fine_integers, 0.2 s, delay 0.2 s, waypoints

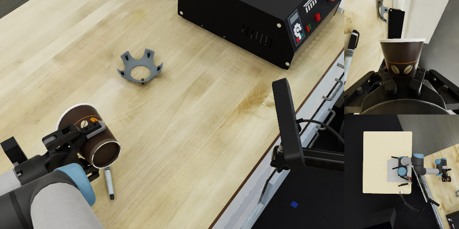R 575 -113 137, 6 -100 7, 16 8 98, 67. Camera 145 0 773, 52 -31 -79, -51 -86 1
57499,-11317,13684,14909,1726,-881,6690

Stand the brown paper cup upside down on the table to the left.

58828,-5133,14684,11366,7629,-1871,6700
